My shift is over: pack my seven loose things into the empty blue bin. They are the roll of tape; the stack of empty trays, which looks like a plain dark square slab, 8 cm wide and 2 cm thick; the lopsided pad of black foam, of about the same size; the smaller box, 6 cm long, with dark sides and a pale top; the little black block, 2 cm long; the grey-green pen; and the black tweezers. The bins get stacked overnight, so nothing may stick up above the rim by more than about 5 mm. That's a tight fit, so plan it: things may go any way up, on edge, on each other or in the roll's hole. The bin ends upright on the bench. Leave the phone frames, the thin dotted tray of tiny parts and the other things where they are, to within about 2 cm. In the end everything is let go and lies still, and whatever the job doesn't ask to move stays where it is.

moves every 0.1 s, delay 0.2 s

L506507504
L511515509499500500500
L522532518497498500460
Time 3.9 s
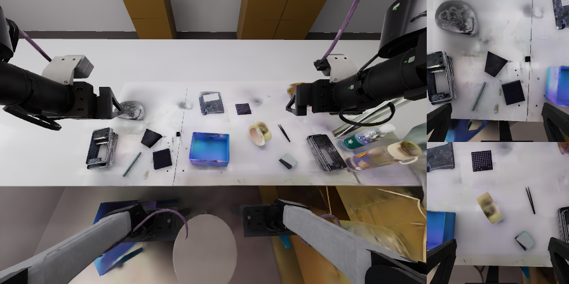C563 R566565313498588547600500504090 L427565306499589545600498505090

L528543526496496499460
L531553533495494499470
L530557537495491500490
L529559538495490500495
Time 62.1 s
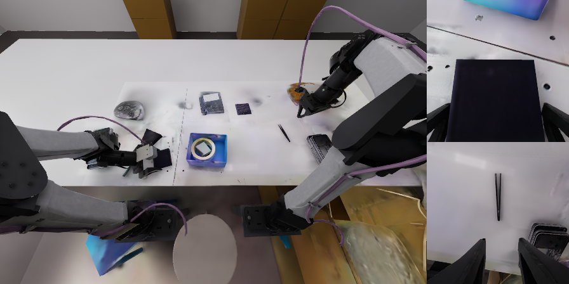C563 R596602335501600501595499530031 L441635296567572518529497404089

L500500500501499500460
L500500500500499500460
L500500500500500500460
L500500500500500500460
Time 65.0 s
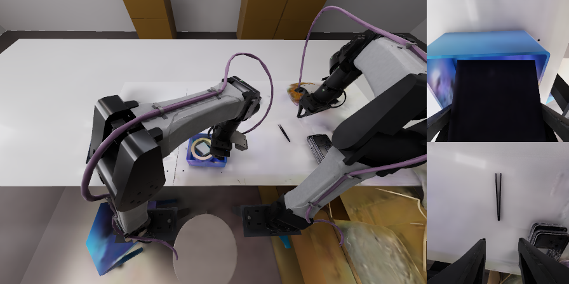C563 R596602335501600500595499530031 L503612303480598495496494400078

L496498508506500504490
L496498508505500504490
L496498508505500504490
L497498506504499503490
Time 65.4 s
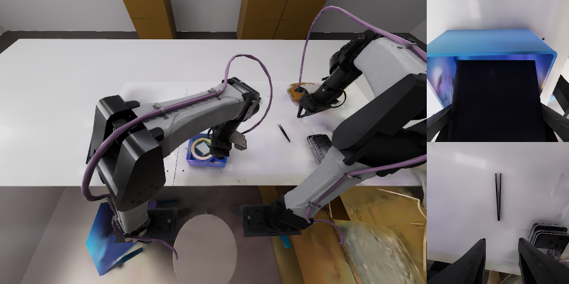C563 R596602335501600500595499530031 L503612304479598496496496400078

L498498505503500502490
L499499503
L501499502
L501499501
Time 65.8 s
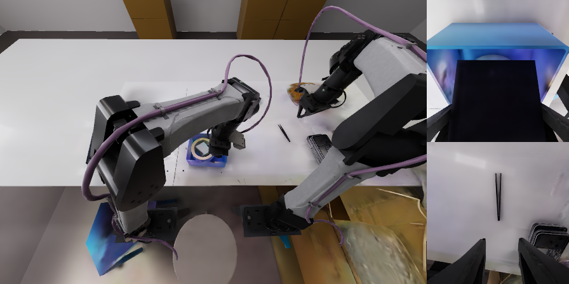C563 R596602335501600500595499530031 L502612305476597500496499400078

L502499500
L502499500
hold
hold
hold
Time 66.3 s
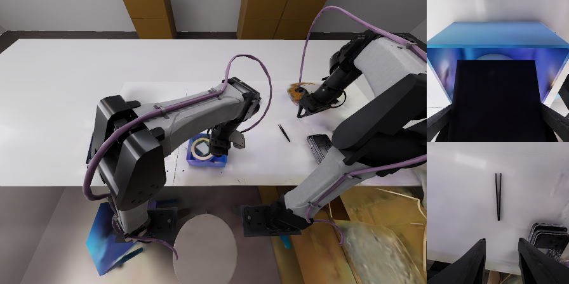C563 R596602335501600500595499530031 L502612305476597500496499400078

hold
L501503499
L501506499
L502509499
L502511499500501501490
L500514498
L499514497
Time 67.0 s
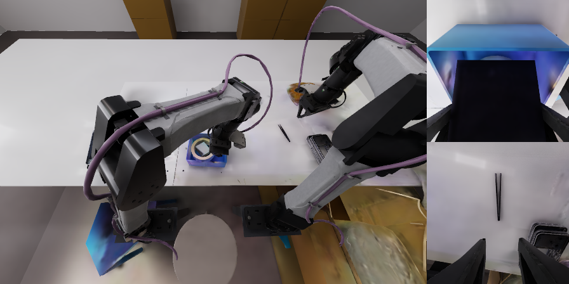C563 R596602335501600500595499530031 L503612306477597501496500400078

L499514498
L500513499
L500514498
L500514498
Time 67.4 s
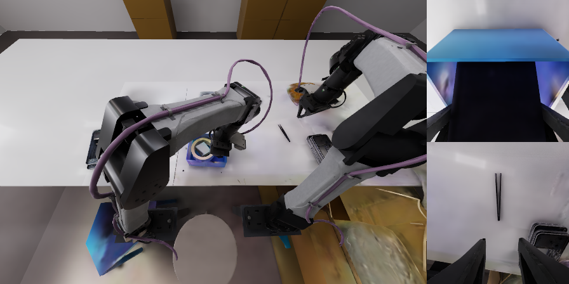C563 R596602335501600500595499530031 L504615306477597501496500400078

L500514497
L500514498
L500514498
L499512498
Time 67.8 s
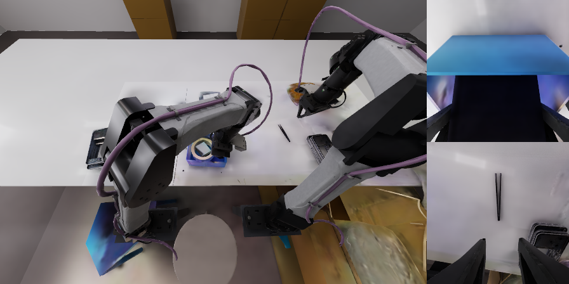C563 R596602335501600500595499530031 L505618306476597501495500400078

L499512498
L499512498
L499513497
L500514497
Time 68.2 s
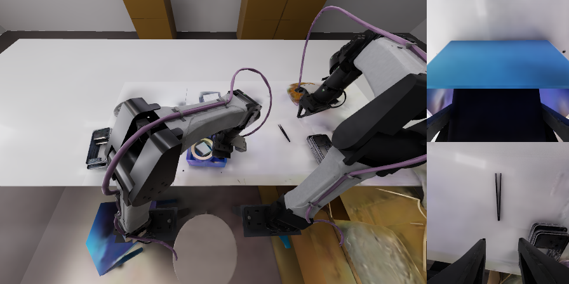C563 R596602335501600500595499530031 L505620306477597501495500400078

L500515497
L500512498
L499509498
L499506498
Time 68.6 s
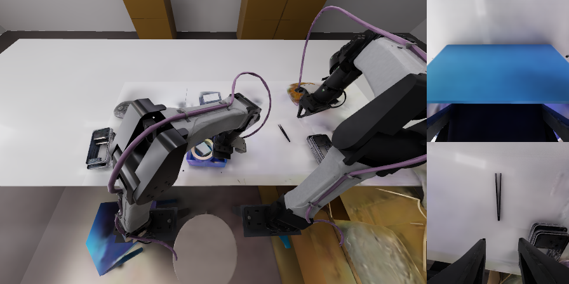C563 R596602335501600500595499530031 L506623306476597501496500400078

L499505498
L499505498
L499505497
L499504498
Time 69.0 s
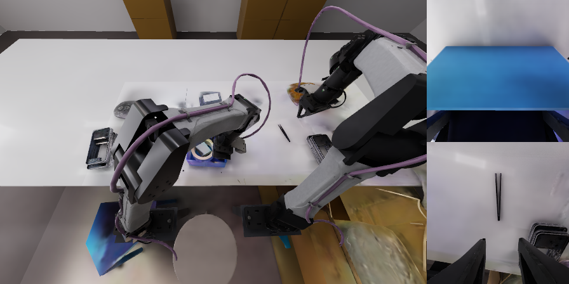C563 R596602335501600500595499530031 L506624306476597501496500400078

L499502498
hold
hold
L499500499499500501514
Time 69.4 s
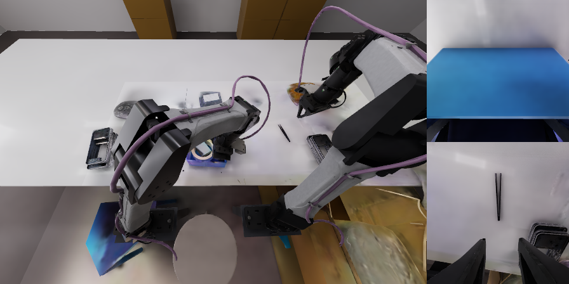C563 R596602335501600500595499530031 L506625305476597501495500400078

L499500499499500501511
L499500499499500501510
hold
hold
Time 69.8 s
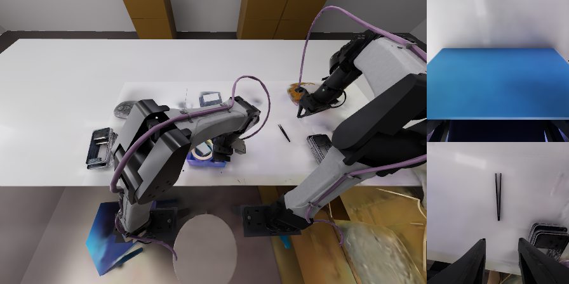C563 R596602335501600500595499530031 L505625305475597501495500400088

hold
L502493501
L504485501501500498500
L504470501
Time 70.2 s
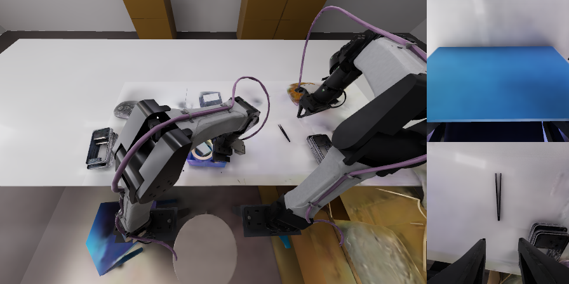C563 R596602335501600500595499530031 L505625305474597500495499400088

L501459499
L491449501501497498500
L480446502501495498500
L456457504500488497500
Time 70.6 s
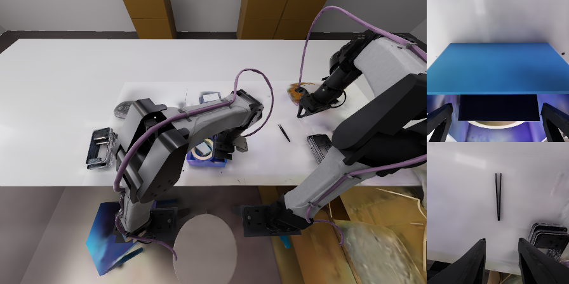C563 R596602335501600500595499530031 L507617306475597501495499400088

L438467509501481496500
L428479511501475494500
L430488511502473493500
L439493511504472491500
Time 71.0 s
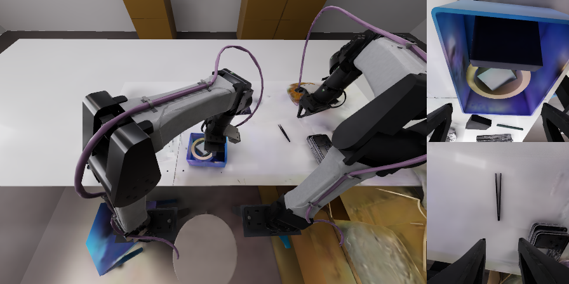C563 R596602335501600500595499530031 L489608309476597495512498401088

L444494513506472490500
L446493515507470490500
L446493516508469490500
L446495516509469491500
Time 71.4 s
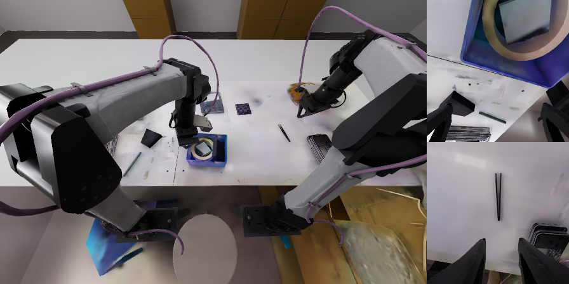C563 R596602335501600500595499530031 L466608312483598489543497410088

L446498515509469492500
L447501515510470493500
L446504517510471493500
L448511517511473494500
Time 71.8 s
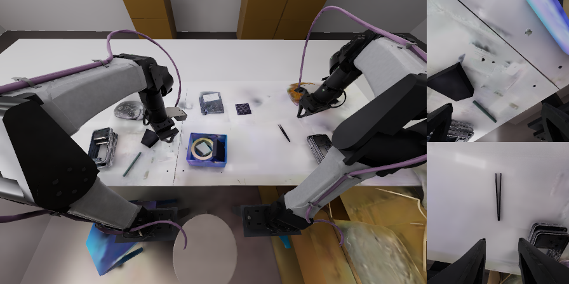C563 R596602335501600500595499530031 L446609315492599488571497430088

L450517518511475495500
L462527516510479496500
L471535516509483497500
L484537514507488497500
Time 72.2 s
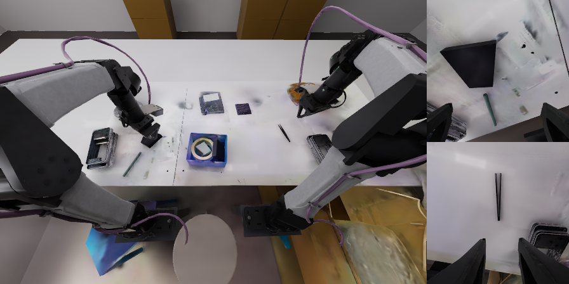C563 R596602335501600500595499530031 L428614318498600493589499454088

L492533513507491498500
L498519512507494498500
L499508511507496499500
L499502509506497499500
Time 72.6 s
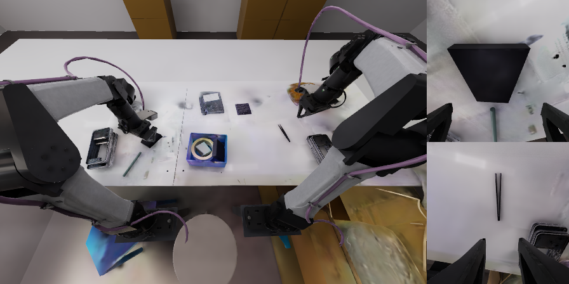C563 R596602335501600500595499530031 L424625319500600494593498462088

L499501506504498499500
L499501504503498499500
L499501503503499499500
L499501502
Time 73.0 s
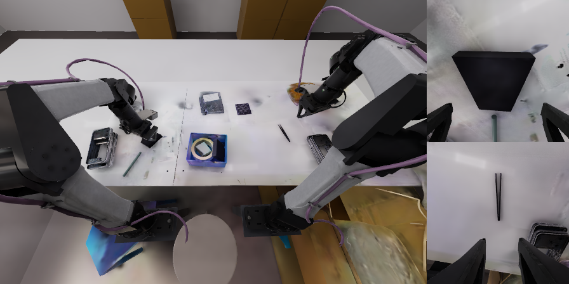C563 R596602335501600500595499530031 L424625320500600497593499464088

hold
L500498502
L500497502
L500497501
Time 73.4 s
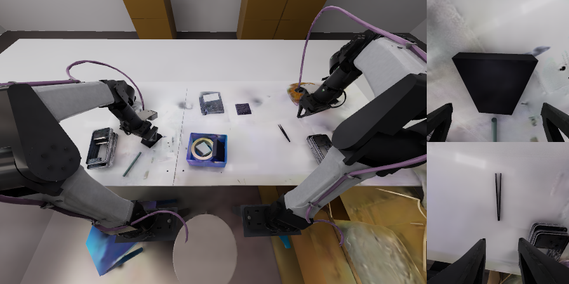C563 R596602335501600500595499530031 L424626321501600499593499464088

L500497500
L500497500
L500497500
L500497500
L500497500
L500498500
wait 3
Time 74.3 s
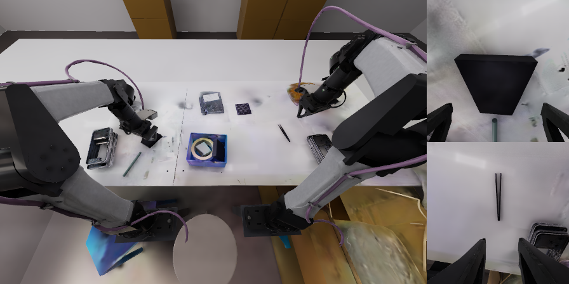C563 R596602335501600500595499530031 L424625321501600500593499464088

hold
L500503499
L500506500
L499508500
L499510501
L499512502
L499512502
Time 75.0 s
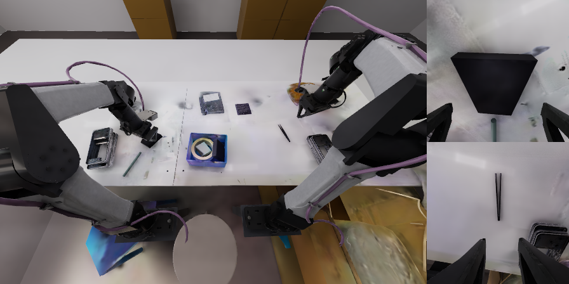C563 R596602335501600500595499530031 L424627320501600499593499464088

L498513503
L499514502
L499516502
L499518501
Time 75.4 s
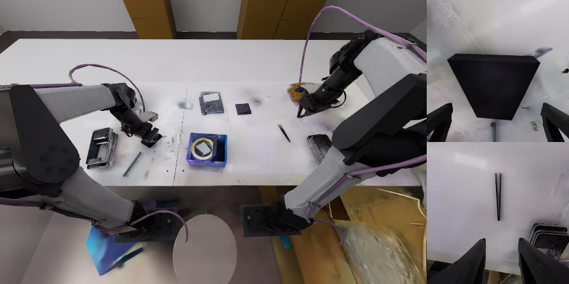C563 R596602335501600500595499530031 L424628320500600500593500464088

L499519500
L499521500
L499521499497500500500
L499518499497499500500
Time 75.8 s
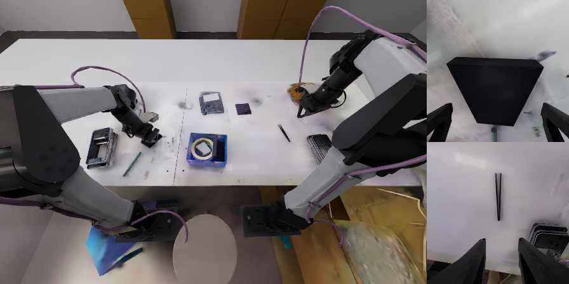C563 R596602335501600500595499530031 L424630320500600501593500464088

L499515499497499500500
L499512500
L499512499497500500500
L499512499497500500500
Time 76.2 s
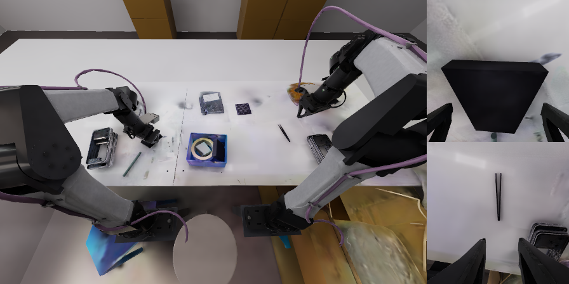C563 R596602335501600500595499530031 L424632321500600501593500464088

L499512499497500500500
L499510499
L499505500
hold
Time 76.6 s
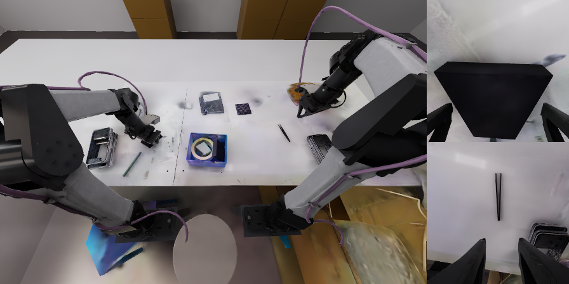C563 R596602335501600500595499530031 L424635320501600499593499464088

hold
hold
hold
L499499500500500500471
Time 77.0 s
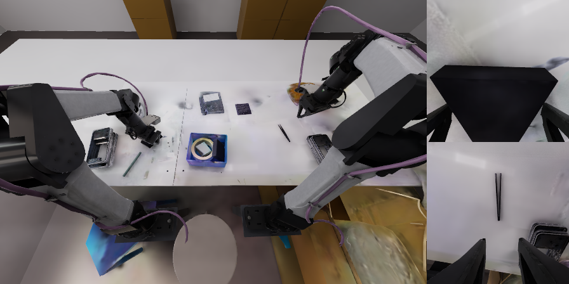C563 R596602335501600500595499530031 L424635321501600499593499464088

L499499500500500500471
L499499500500500500485
L500499500500500500494
L500499500500500500494
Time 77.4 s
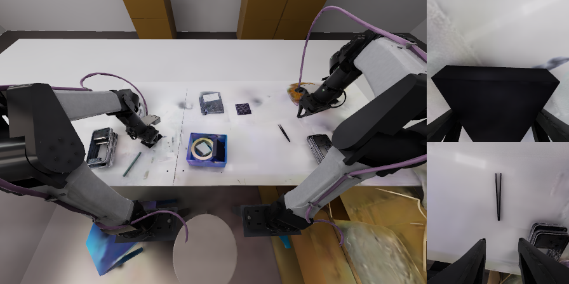C563 R596602335501600500595499530031 L423635321501600499594499465065

L500499500500500500495
L501492500500500500505
L502485500
L506469500500505499500
L510456499501511500500
L521446495501518500500
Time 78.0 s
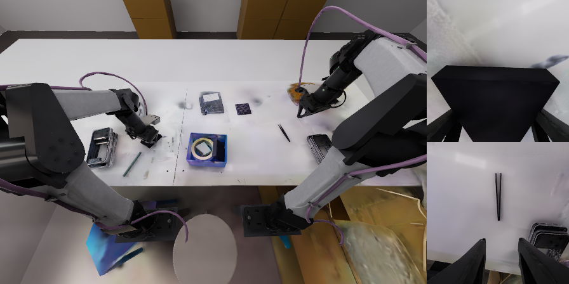C563 R596602335501600500595499530031 L423633320501600498593498464065

L531442491502523500500
L545450485501529500500
L553459480499533500500
L558471477498536500500
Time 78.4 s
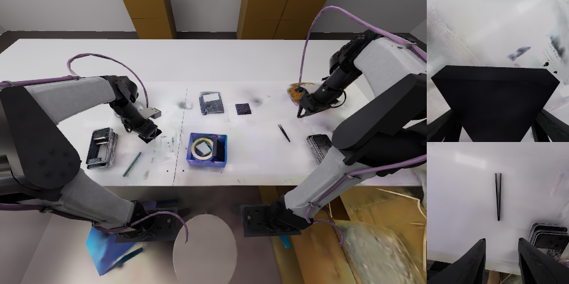C563 R596602335501600500595499530031 L431619321500600500585500447065

L559478478499537500500
L559484479500538500500
L559488479501538500500
L561491478501537500500
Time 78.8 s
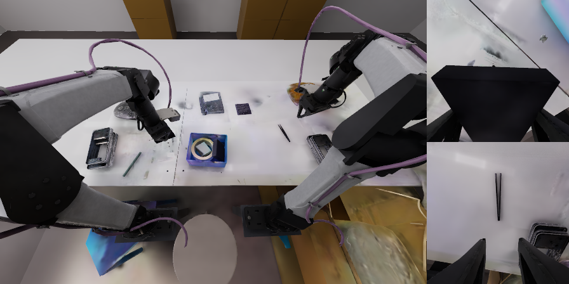C563 R596602335501600500595499530031 L451612316500600498559498419065

L561494477501536500500
L560495477501533499500
L559496479501530499500
L548501485501522499500
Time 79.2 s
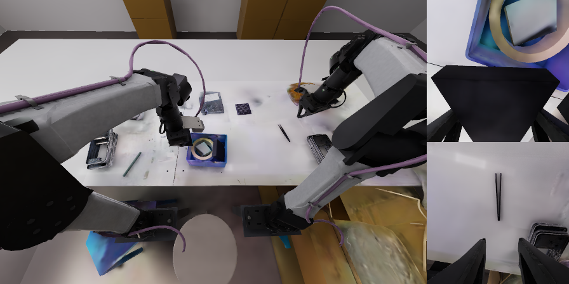C563 R596602335501600500595499530031 L473612310499600498523498403065

L539507491500516499500
L521508495500509500500
L510505500500504499500
L505499502
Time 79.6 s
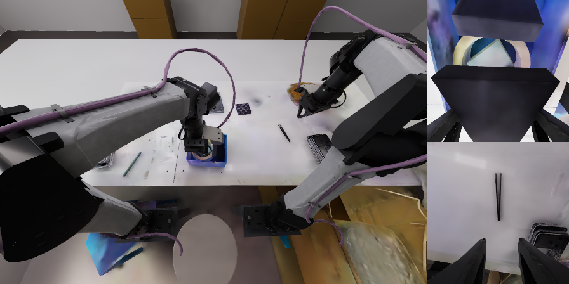C563 R596602335501600500595499530031 L486614305498600498502498400065

L504498501
L504498501
L504498501
L504498501
L503498500
L502499500
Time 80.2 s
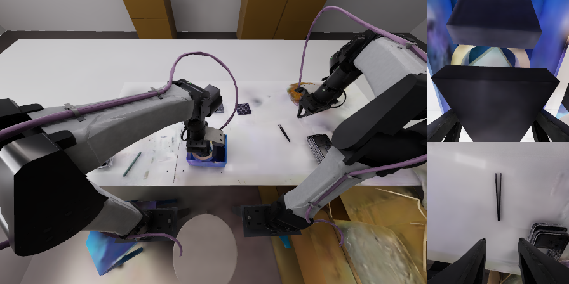C563 R596602335501600500595499530031 L487614305499600498501498400065

hold
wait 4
L501503500
L500508500500501500500
L500514500
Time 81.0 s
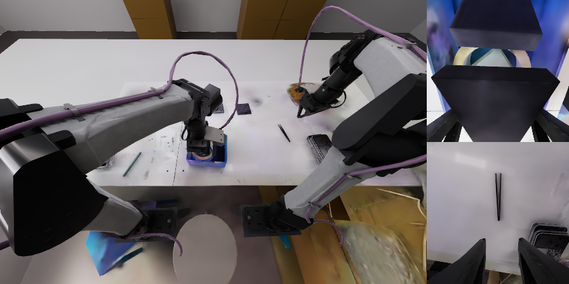C563 R596602335501600500595499530031 L487614306500600499500499400065

L499520499
L498524497
L498526498
L499525498
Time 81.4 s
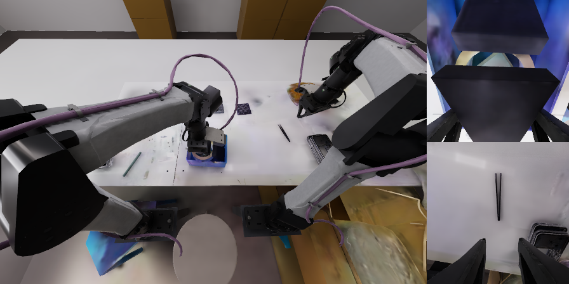C563 R596602335501600500595499530031 L488616306501600500500500400065

L499523498
L499517498
L498512498
L497509497
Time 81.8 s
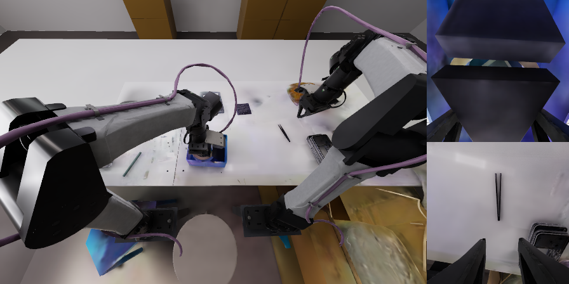C563 R596602335501600500595499530031 L488621306501600500500500400065

L497509496498499502500
L496509495498499502500
L496509495497500502500
L496508496498500502500
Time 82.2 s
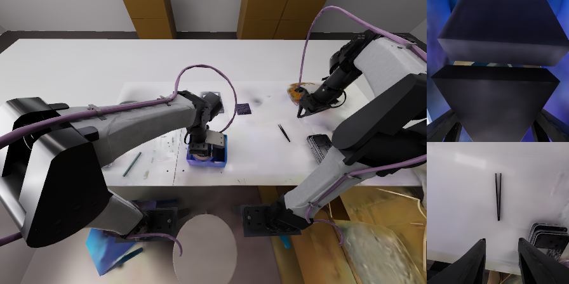C563 R596602335501600500595499530031 L488621307501600501500501400065

L498505497
L498502498
hold
hold
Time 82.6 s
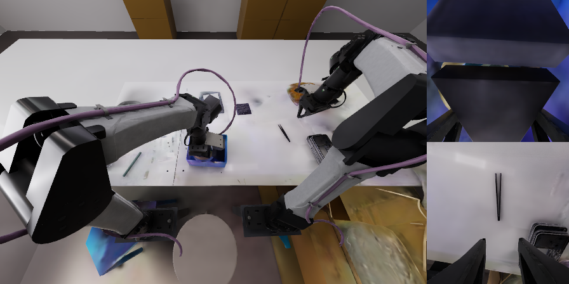C563 R596602335501600500595499530031 L488624306500600499500499400065

hold
L500500500500500501517
L500500500500500501517
L500500500500500501511
hold
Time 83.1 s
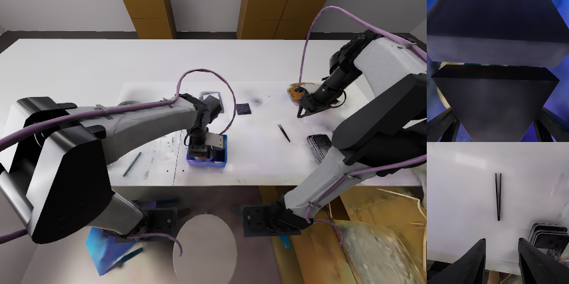C563 R596602335501600500595499530031 L488624306500600499500499400081

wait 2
L500492500
L500485500
L501470501500499499500
L501457501
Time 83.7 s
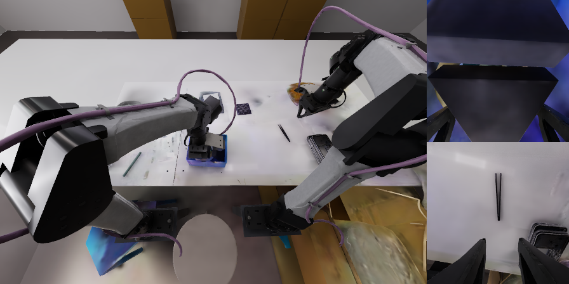C563 R596602335501600500595499530031 L487623305499600498499498400081

L491448499501496499500
L481444495501493499500
L458454488500486499500
L439467485500480499500
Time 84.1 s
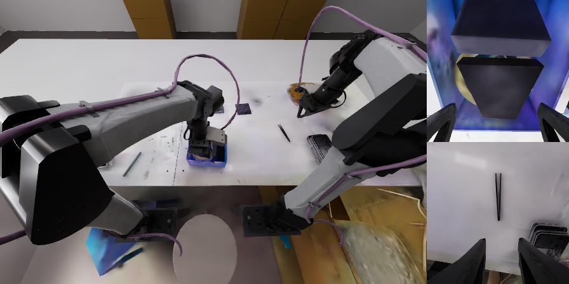C563 R596602335501600500595499530031 L488612306499600498500498400081

L428481482500475500500
L428491480499473500500
L434495482500472500460
L436496485501471499460
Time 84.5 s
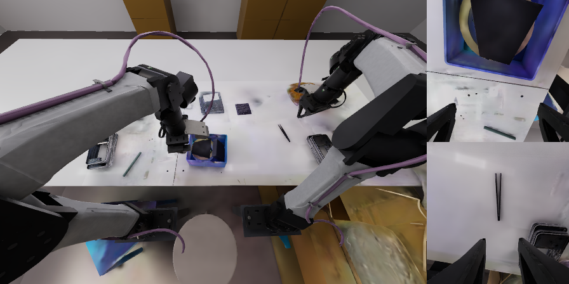C563 R596602335501600500595499530031 L466604302499600498525498403081

L437496486501470499470
L438497486502470499490
L440501486502471500495
L441505485502471500500
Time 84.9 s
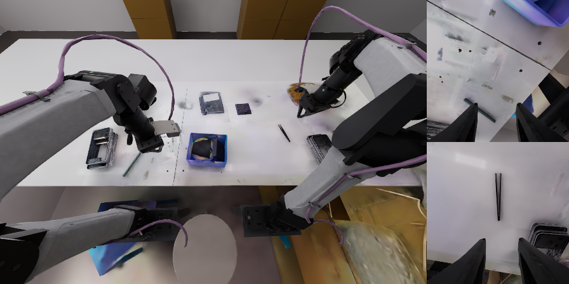C563 R596602335501600500595499530031 L444604298500600497556498417033

L444512488502473500500
L445517491503474500500
L452526494504477501500
L458534497504480501500
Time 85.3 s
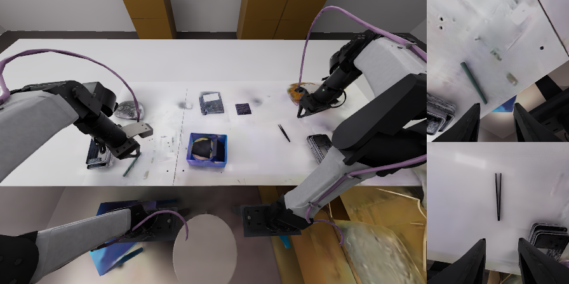C563 R596602335501600500595499530031 L424608292501600496580496440033

L469542500503484501500
L476543504504486502500
L485537507505489502500
L489530509506491503500
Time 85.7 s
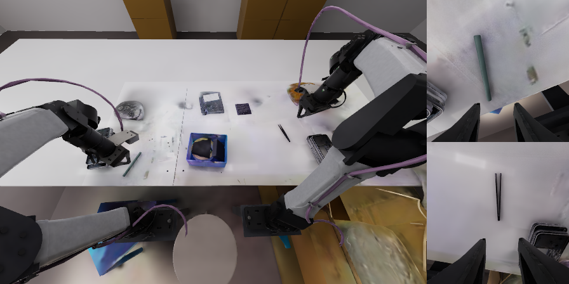C563 R596602335501600500595499530031 L413621288503600494590495457033

L491517509506493503500
L493507508505495502500
L494501506504497502500
L496500504502498501500
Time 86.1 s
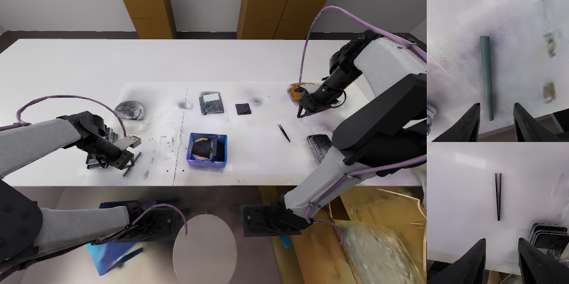C563 R596602335501600500595499530031 L412628290502600497593497463033

L497500502
L497500501
L497500501
L498500501
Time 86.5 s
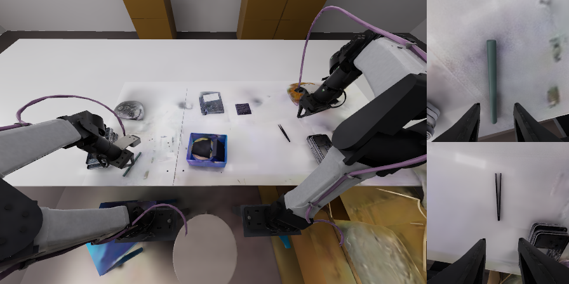C563 R596602335501600500595499530031 L411629290501600498593498464033

hold
hold
hold
hold
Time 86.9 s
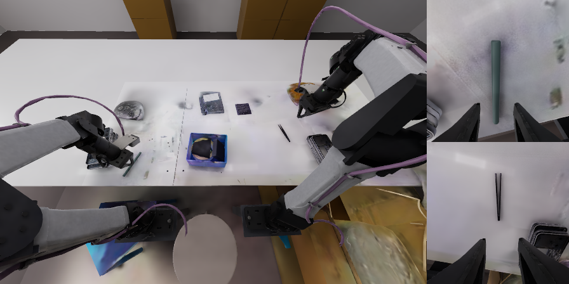C563 R596602335501600500595499530031 L410629291501600499594499465033

L500503500
L500506500
L500508500
L500511499
L500511499
L500509499500501500500
L500509500
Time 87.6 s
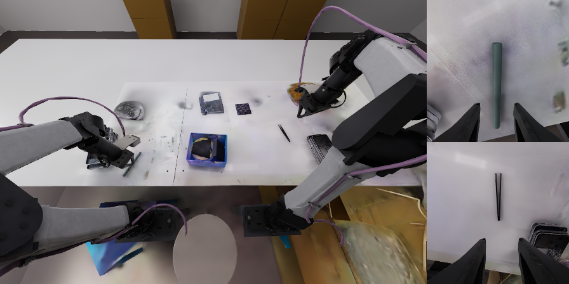C563 R596602335501600500595499530031 L410631291501600499594499465033

L500509500
L500511500
L501511499
L501509499
